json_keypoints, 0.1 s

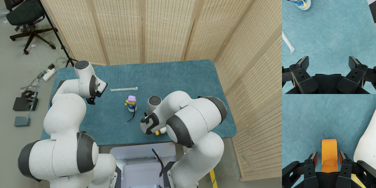R 337 -81 30, 0 -1 -100, -65 -76 0, 46. L 429 276 234, 0 0 -100, -91 42 0, 82. Camera -110 2 1204, 50 -1 -87, -2 -100 -1
{"right": {"points": [336.5, -80.7, 149.9, 358.1, -56.3, 29.9, 315.7, -106.3, 30.0]}, "left": {"points": [429.8, 276.4, 353.9, 383.0, 297.3, 234.0, 475.9, 254.9, 233.8]}}

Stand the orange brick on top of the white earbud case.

{"right": {"points": [334.8, -81.2, 150.3, 356.0, -56.8, 30.2, 313.6, -107.1, 30.5]}, "left": {"points": [430.0, 276.3, 353.8, 383.2, 297.3, 233.9, 475.9, 254.9, 233.7]}}
